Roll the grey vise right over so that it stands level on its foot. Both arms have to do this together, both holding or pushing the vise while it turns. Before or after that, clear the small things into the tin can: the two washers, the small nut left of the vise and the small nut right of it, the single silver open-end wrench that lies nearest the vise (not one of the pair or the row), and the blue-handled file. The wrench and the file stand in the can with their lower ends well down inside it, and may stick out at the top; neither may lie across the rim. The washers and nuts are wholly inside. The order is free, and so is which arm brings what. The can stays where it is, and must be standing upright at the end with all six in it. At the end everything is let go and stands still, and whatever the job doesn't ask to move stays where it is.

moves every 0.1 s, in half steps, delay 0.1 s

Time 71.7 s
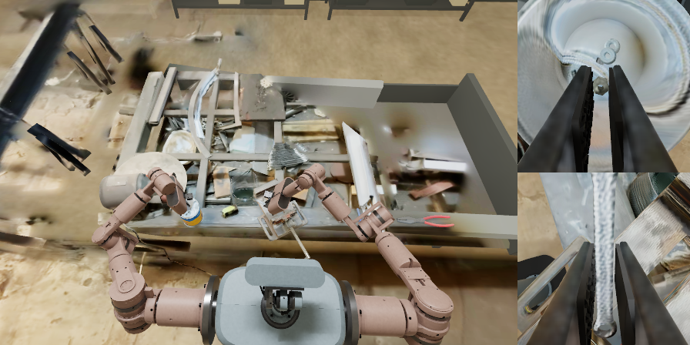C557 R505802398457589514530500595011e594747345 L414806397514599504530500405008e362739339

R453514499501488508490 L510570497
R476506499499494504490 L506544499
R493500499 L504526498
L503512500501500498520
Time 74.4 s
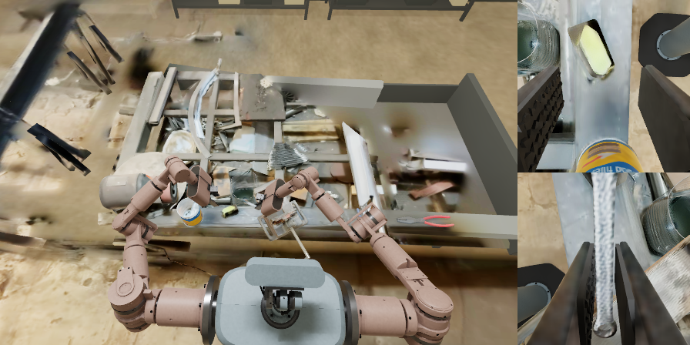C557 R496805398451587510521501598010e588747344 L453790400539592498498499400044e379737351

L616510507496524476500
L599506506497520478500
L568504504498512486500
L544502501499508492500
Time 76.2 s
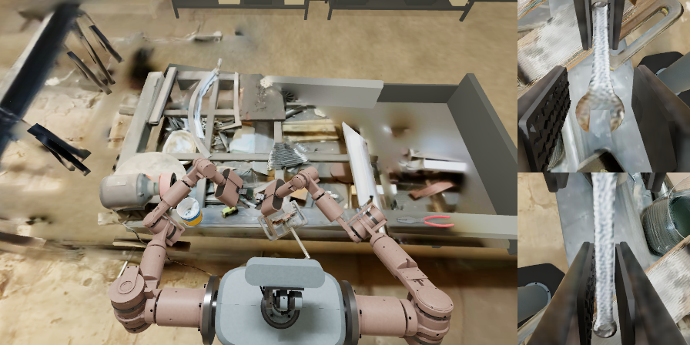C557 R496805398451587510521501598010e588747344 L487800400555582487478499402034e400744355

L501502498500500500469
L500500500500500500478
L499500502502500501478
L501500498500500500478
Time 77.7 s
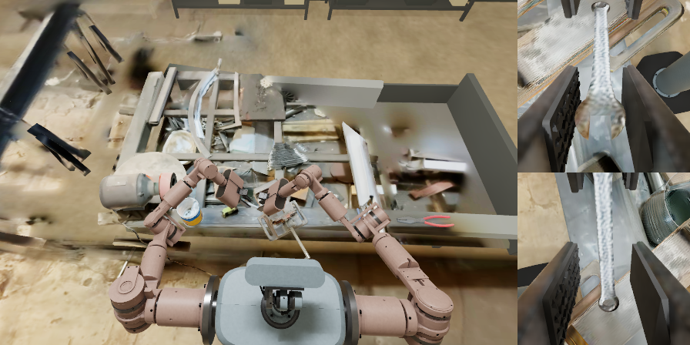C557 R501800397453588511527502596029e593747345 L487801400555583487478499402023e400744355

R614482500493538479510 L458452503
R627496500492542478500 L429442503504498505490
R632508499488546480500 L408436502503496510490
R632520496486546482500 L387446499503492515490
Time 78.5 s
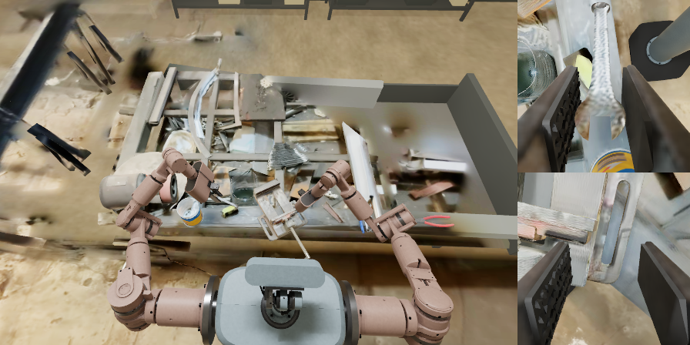C557 R553802396486598514581503559039e615748345 L451782398541591492486498401023e379734353

R631530490486542489500 L368470494504490524490
R629530486489538491500 L368472494504488528490e461474485
R632532483492532494500 L368472494503484535490e470472490
R632532480494528495500 L393488498503486535490
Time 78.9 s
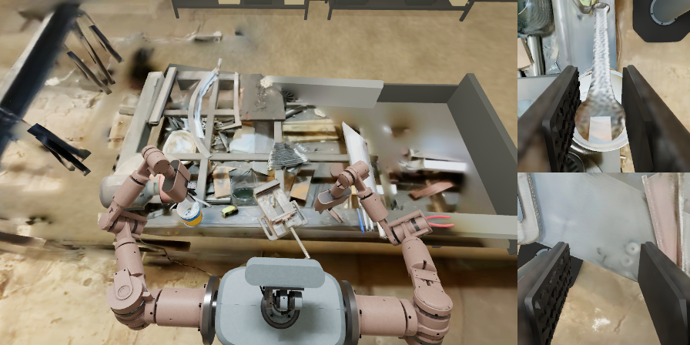C557 R579808394496600507595502532039e628751341 L423776396522597497495498400023e369728349

R632532476492524497500e574522454 L414506499501488534490
R631532475494524498500e572520450 L447540500500492526490
R629534474494524498500 L477566500501494516490
R614530477494520498500 L498586499499496507490
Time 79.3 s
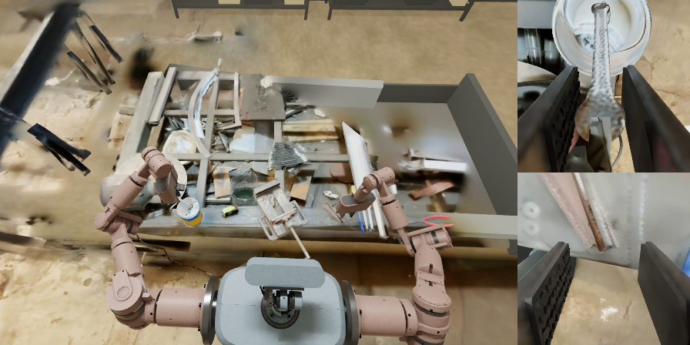C557 R606815389498600503599501514039e643754332 L407780396501600500503500400023e367727348

R599524480496518499500 L511594499
R569516485498512499500 L514584498
R547510488498508499500 L512570497
R522506494 L510548497
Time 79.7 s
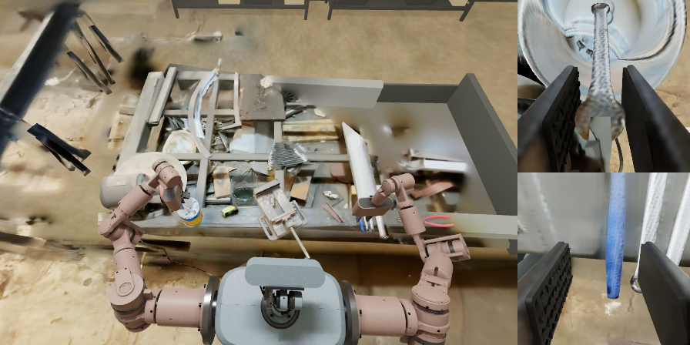C557 R624819386499600501600501503039e654754325 L408797396499600500505500400023e367735345

R507502498 L504532498
L503520500
L503512500
L503506500500500500514
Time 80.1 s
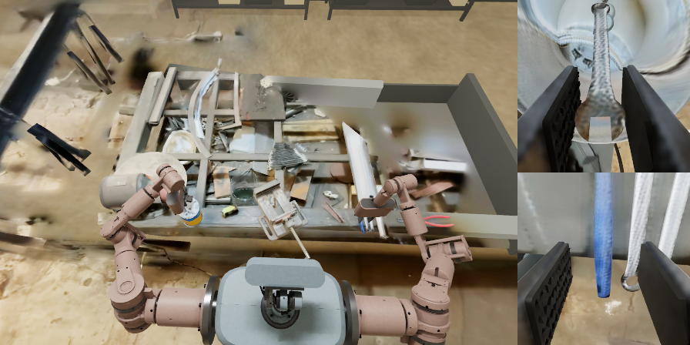C557 R626820386499600501600501502039e655754324 L409803396499600500505500400023e368738344

L500502500500500500510
hold
hold
hold
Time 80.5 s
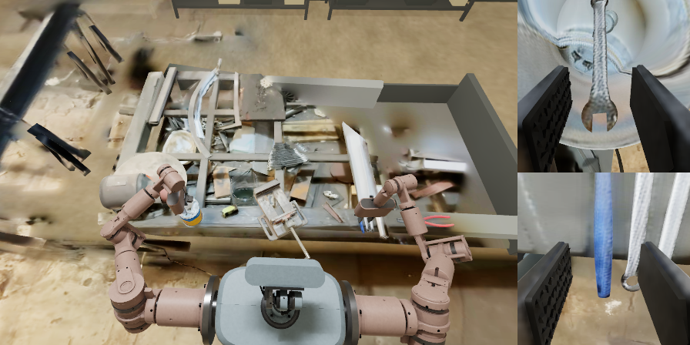C557 R626820385499600501600501502039e655754324 L410804396499600499505500400033e368738344

hold
hold
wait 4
R497506500500500500483
R496512502500500500483
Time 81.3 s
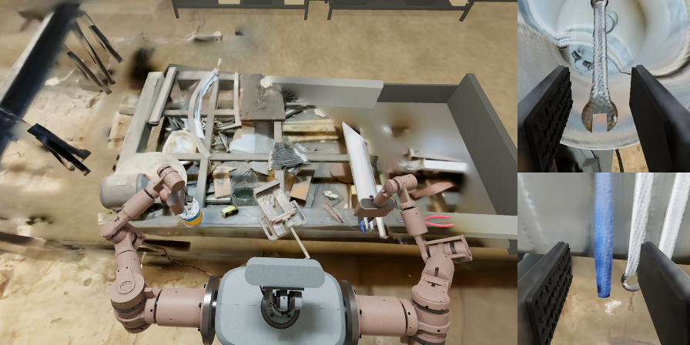C557 R625820385499600501600501502034e655755324 L410804396499600500505500400033e368738344

R496520502500502500494
R496526502
R496524502
R497518500
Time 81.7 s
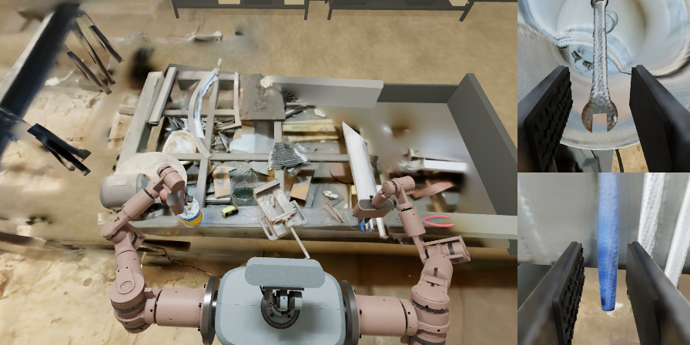C557 R625824386499600501600501501024e654756324 L410804396499600500505500400033e368738344

R497510500
hold
hold
hold
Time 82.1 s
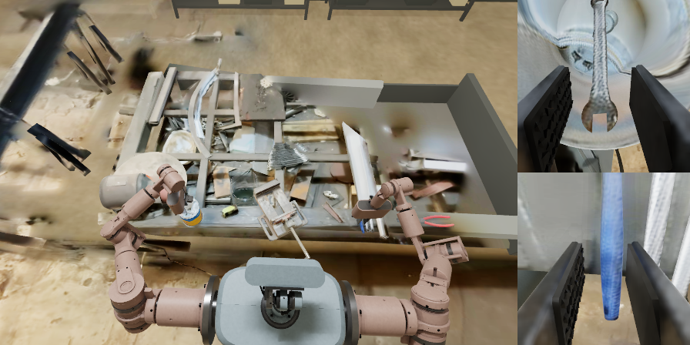C557 R624826386499600501600501501024e653757323 L410804396499600500505500400033e368738344

hold
R500500500
R501498498
R503502500
R503504500
R501508498
R501512498
R501512498
R501512498
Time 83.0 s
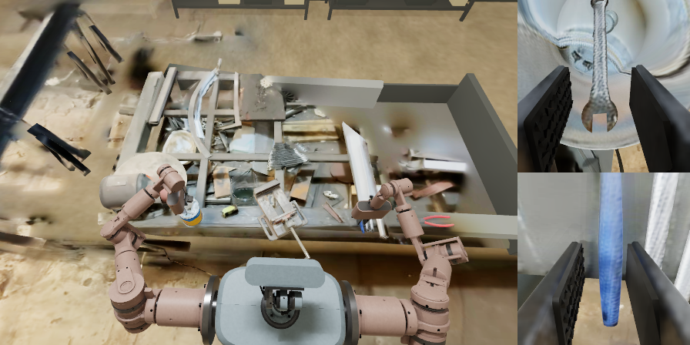C557 R624827386499600501600501501024e653757323 L410804396499600500505500400033e368738344

R500508500
R500504500
R500502500498500499476
R501500498498500499476
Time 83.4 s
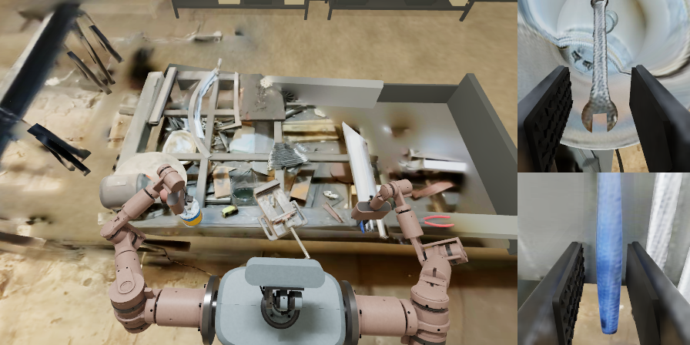C557 R625829386499600501600501501019e653758322 L410804396499600500505500400033e368738344

R500500500500500500486
R500500500500500500486
R500500500500500500486
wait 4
R500490500 L500486500
R500478500 L500472500
R485464503501498498490 L514456501501500496500
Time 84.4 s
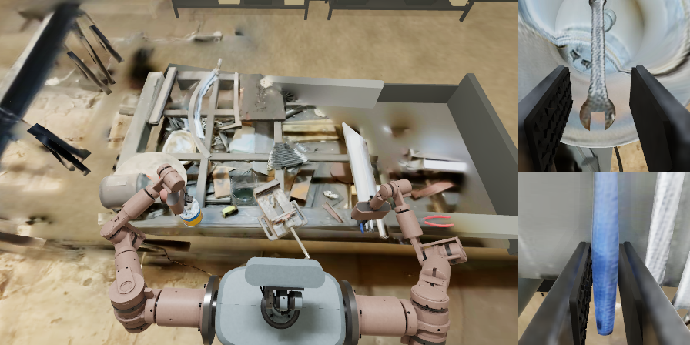C557 R624829385499600500600501501015e652758323 L409803396499600499505499400033e368737344

R472456506503496500490 L526444502500498490500
R446450514504490501490 L552444505503494480500
R425450515503484500490 L574448506504492472500
R398458520504480501490 L586470506502496468500
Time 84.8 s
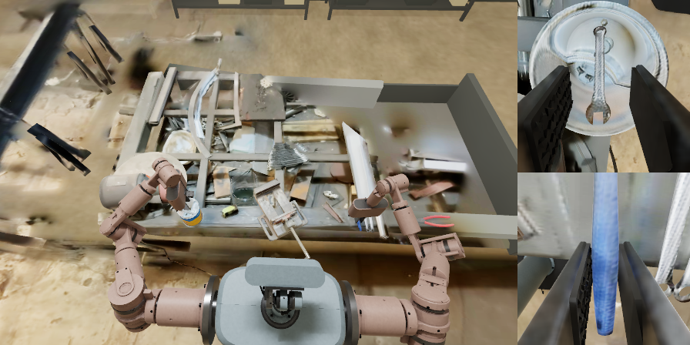C557 R617820386500600501600500506015e649756327 L417792396509600500508499400033e368735346

R380464524506478502490 L594486507502498468500
R373466523506476502490 L582496505501502476500
R375468524506476502490 L569502503499506482500
R372468522506472505490 L560502504498508486500
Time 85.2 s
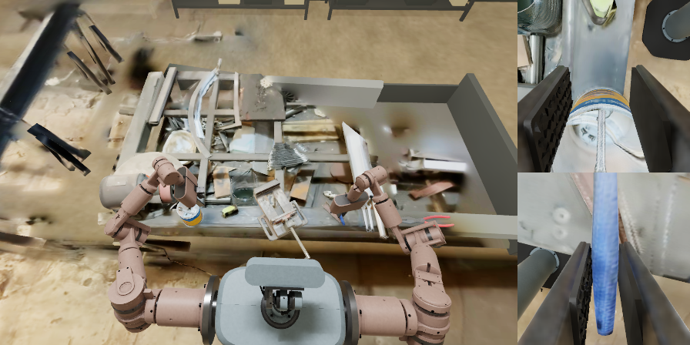C557 R593812391498600505598500522015e635754336 L435789398529596502508499400033e371737347

R371468519508470503490 L555502504499510489500
R372468515511466506490e422494523 L555502504500512490500
R370468511513460510490e429496516 L556502506500512490500
R371470506513458513490 L555502504499510489500
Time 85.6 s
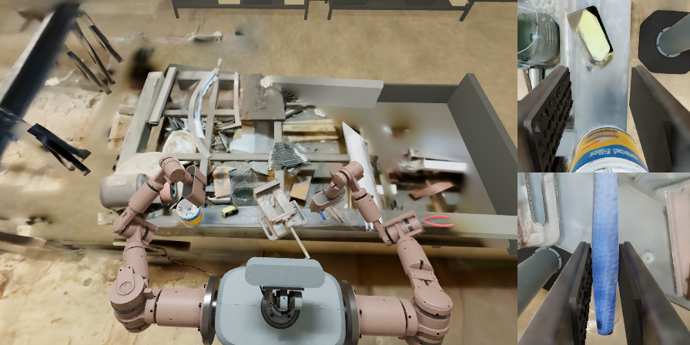C557 R567806394493599510589502545015e619752342 L447790399537593499500499400033e376739349

R371470506515454514490 L555500504499510489500
R374470506516454512490 L555502504499510489500
R374470506514456511490 L555502504499510489500
R372482505513456513490 L555502504499512489500
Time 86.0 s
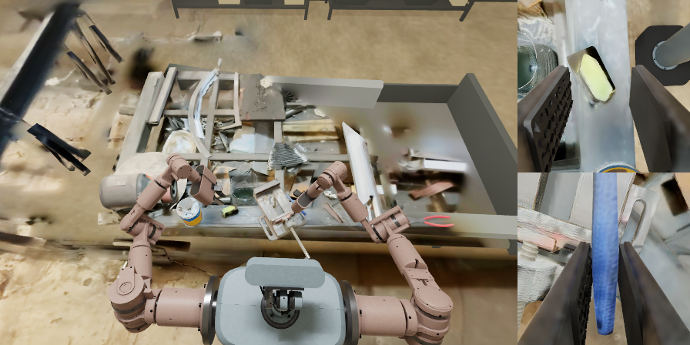C557 R540800396480597516569502573015e608750344 L458790400544590495492498400033e383740352

R372492505512458517490 L556500506499512489500
R374506503511460519490 L556500506499510489500
R376520503508460519490 L555500504500510490500e543508510
R395526502507466518490 L549500502499510492500e539508508
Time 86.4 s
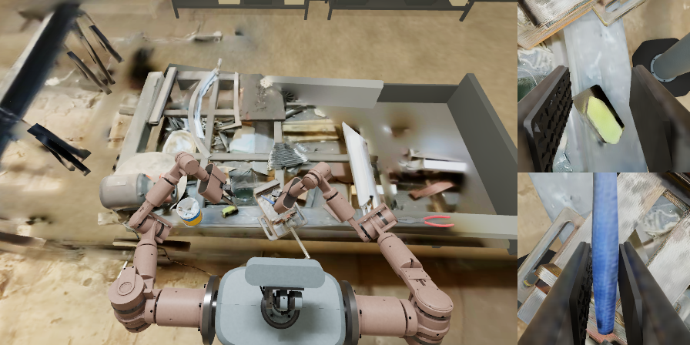C557 R514799398463592516541500591015e597748345 L469791402551586490484498401033e390741354

R412528500505474516490 L543502500499508492500
R437522499503482510490 L529500502499504494500
R460514499501490506490 L517500501500502497500
R480504500500496503490 L510500500
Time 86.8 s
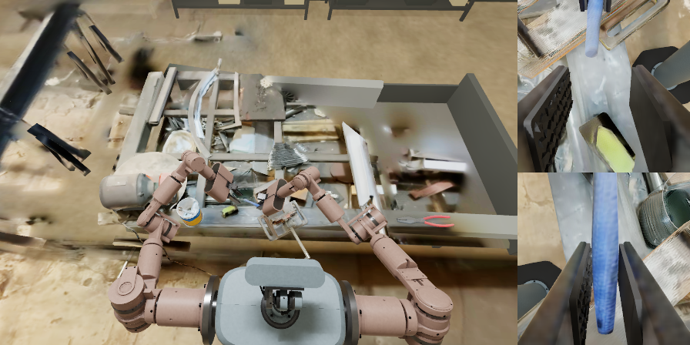C557 R498804398453587512523500597015e588748343 L476791402554583487479499402033e396742356

R494500498
hold
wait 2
L503504500
L508510499
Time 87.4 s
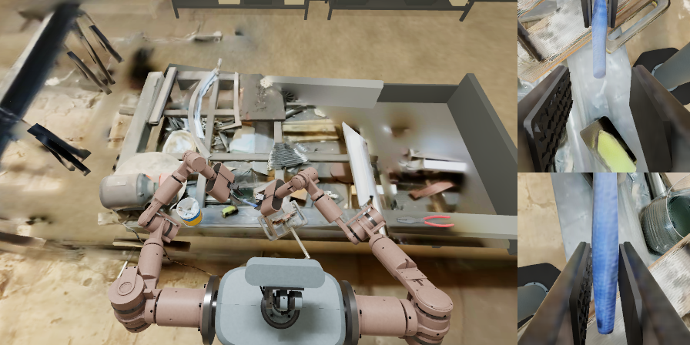C557 R496805398452587511522500597015e587748343 L477791402555583487479499402033e397742356

L517520498
L522528497
L522530494
L522530494
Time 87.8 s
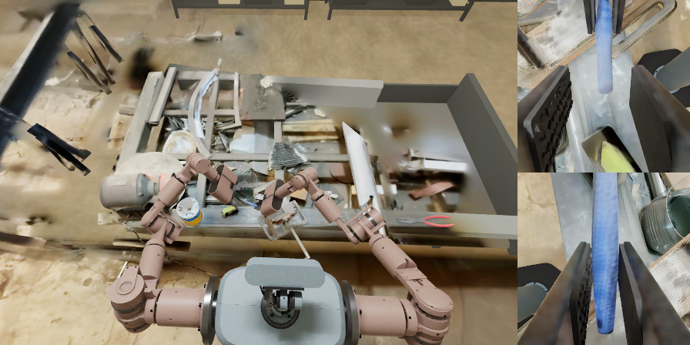C557 R496805398452587511522500597015e587748343 L481795402555583488479500402033e399743356

L515522497500502500484
L510514497500502500484
L504506498500500500477
L501502498498500499481
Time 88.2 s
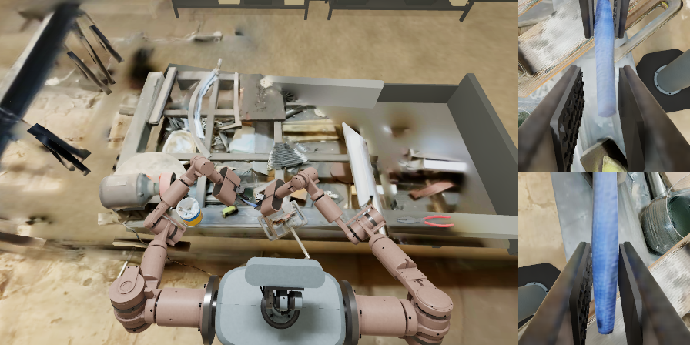C557 R496805398452587511523500597015e587748343 L484799401555583487478500403015e401745355

L500500500500500500491
L500500500500500500491
L500500500500500500491
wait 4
R500500500500498500516
R500498500500498500516
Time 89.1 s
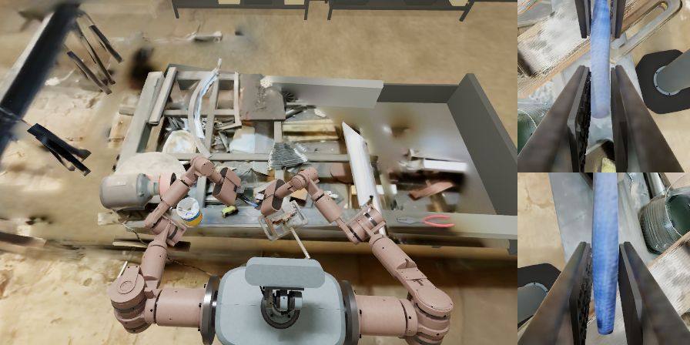C557 R496805398452587511522500598018e587748343 L484799401555582487478499403010e401745355

R506488499499502502508
R514480498
R531464496 L494494501
R542452495 L489488501
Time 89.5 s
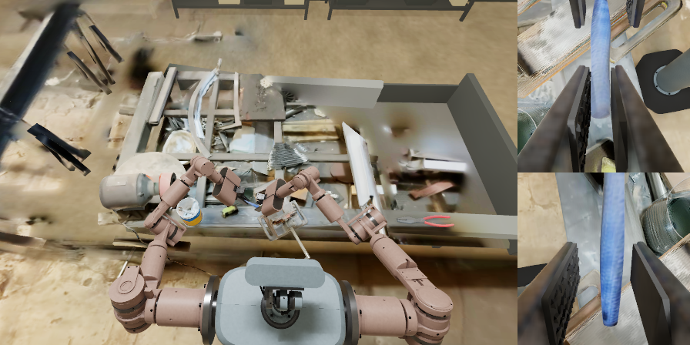C557 R497802397451586510522501598030e589748343 L484799401555582487478499403010e400745355

R548450497 L470468502
R548454497 L455452503
R538466499e539488512 L426442501501496506491
R528478499e528490509 L406436498501494511491
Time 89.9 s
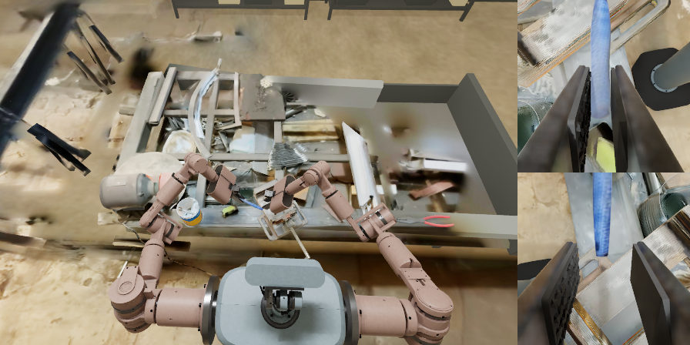C557 R506792395451586510522501598030e596747345 L477792401554583487478499403010e396742355

R516490502 L387446496503492515491
R506498502 L375456494504490521491
L368464491504490524491
L367468488504488524491
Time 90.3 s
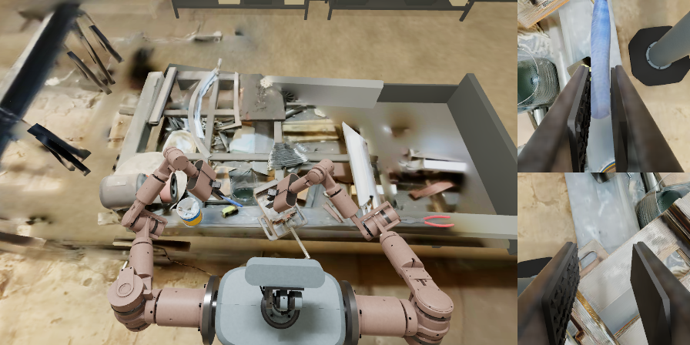C557 R509790395451586511522500598030e600746346 L453782399544589491484498401010e382736354

L369470490505488526491
L369468490504488528491
L381466491503486535491
L391468494504486544491e492464507
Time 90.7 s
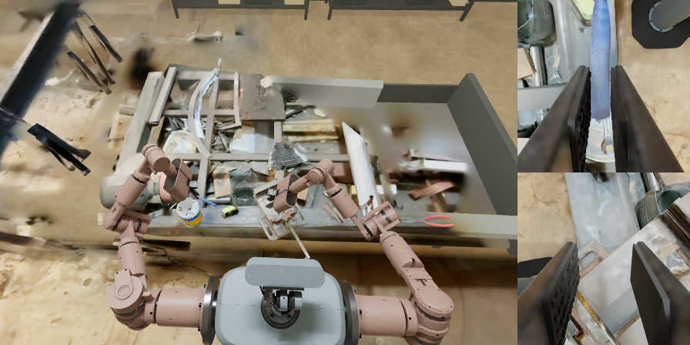C557 R509790395451586511522501598030e600746346 L426775397525597496494498400010e372729351

L417484499503490545491e515474517
L440502502501490544491
L468536506500494533491
L487562507501496521491
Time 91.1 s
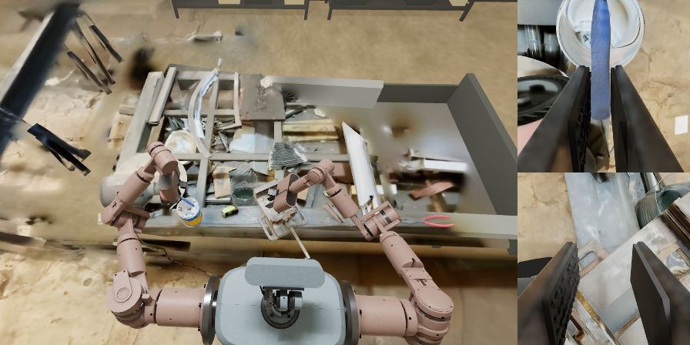C557 R509790395451586511522500598030e600746346 L409773397494600499503499400010e373725353

L501584508500498510491
L509596507
L509586505
L508572503
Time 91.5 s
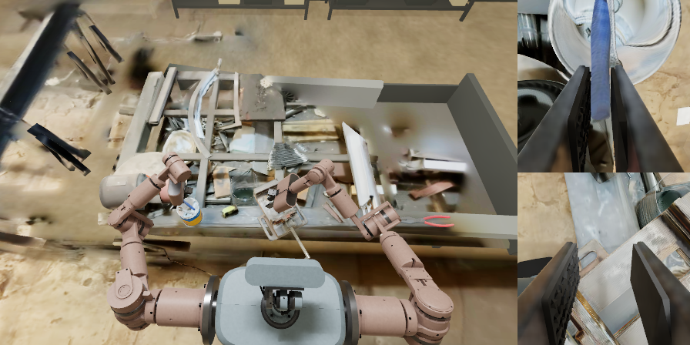C557 R509790395451586511522500598030e600746346 L409790399487599499504500400010e375731352

L507552501
L506534499
L503520500
L501512498
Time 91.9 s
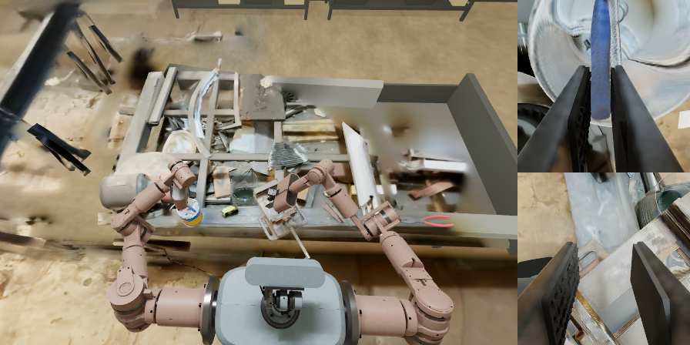C557 R509790395451586511522500598030e600746346 L411799399487599499504500400010e376736350

L501506498500500500514
L500502500500500500512
hold
hold
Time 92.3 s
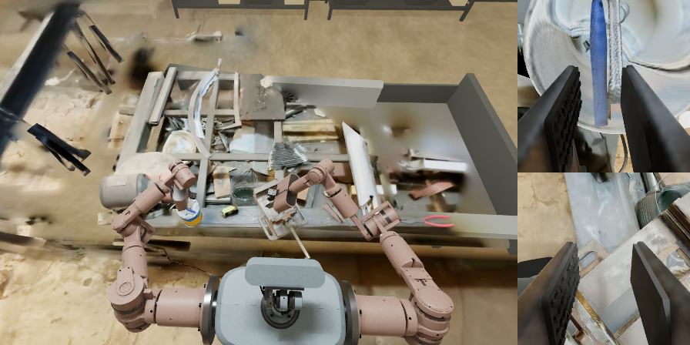C557 R509790395451586511522500598030e600746346 L411801399487599499505500400022e376737350

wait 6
L500490500
L500480500
L504466501
L509454502
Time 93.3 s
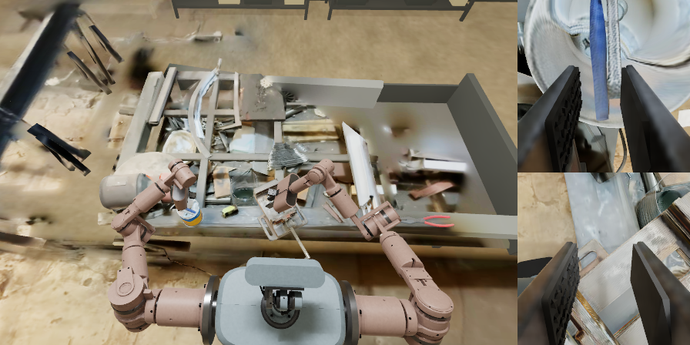C557 R509790395451586511522500598030e600746346 L410799399487599499504499400022e377735351

L513450503500500500534
L514450501500500500534
L512464501500500500511
L510476503
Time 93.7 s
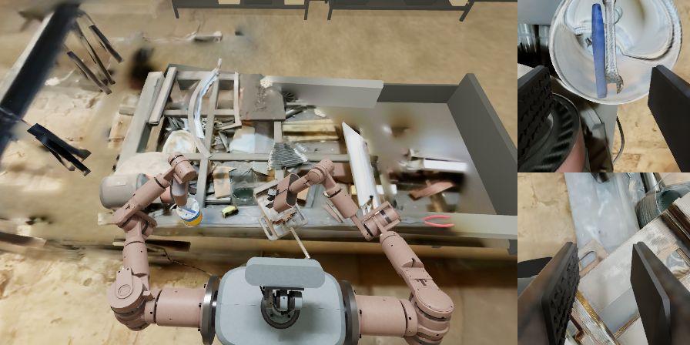C557 R509790395451586511522500598030e600746346 L413789399487599498504499400055e379731354

L507488501
L503496500
hold
hold
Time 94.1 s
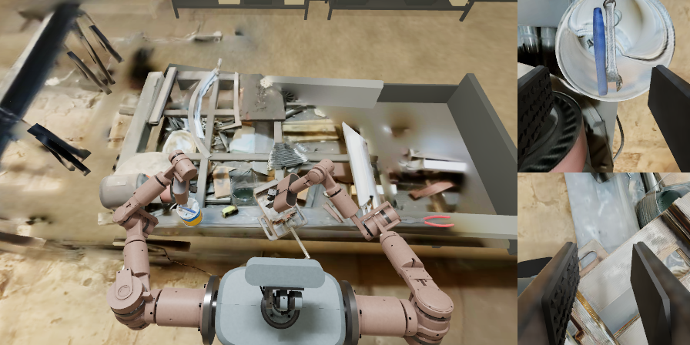C557 R509790395451586511522500598030e600746346 L414787399487599498504499400055e380730355

hold
hold
hold
hold
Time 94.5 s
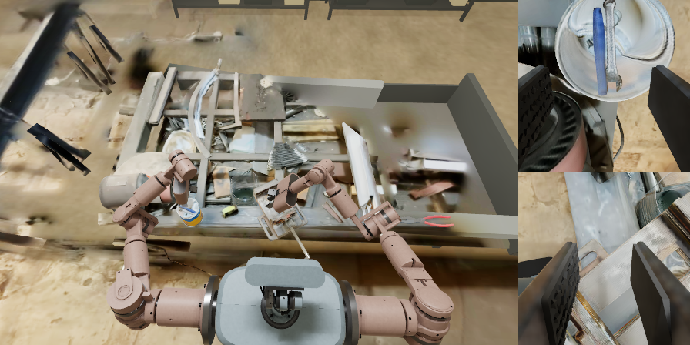C557 R509790395451586511522500598030e600746346 L414787399487599498504499400055e380730355

hold
hold
hold
hold
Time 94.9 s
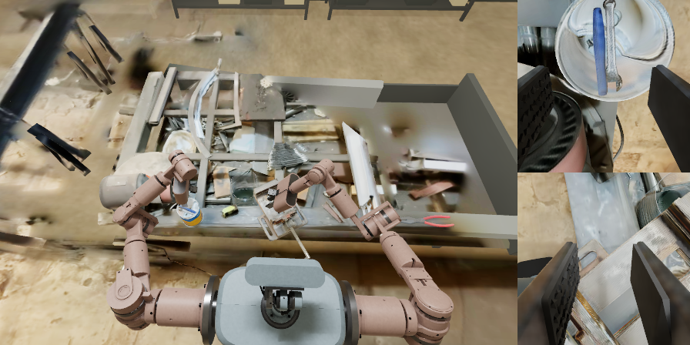C557 R509790395451586511522500598030e600746346 L414787399487599498504499400055e380730355

hold
hold
hold
hold
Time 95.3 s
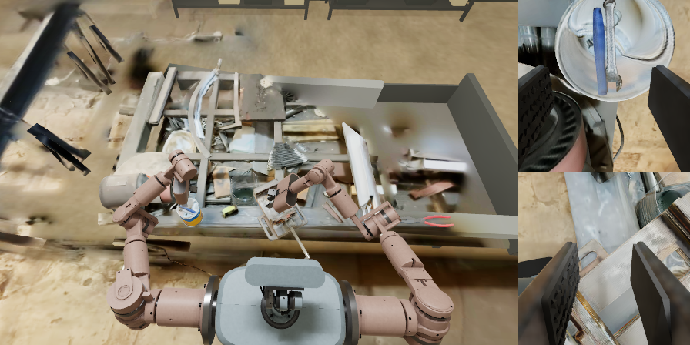C557 R509790395451586511522500598030e600746346 L414787399487599498504499400055e380730355

done
